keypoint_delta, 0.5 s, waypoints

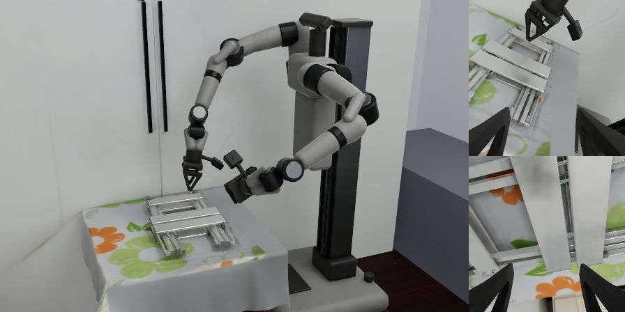R -160 756 1771, -15 99 -6, 14 -4 -99, 60. L 5 643 1503, -38 36 85, 78 -37 51, 60. Camera 919, 0 34 94, 100 0 0

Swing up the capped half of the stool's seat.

R495589496482496501516502499 L483525478432415489471476487
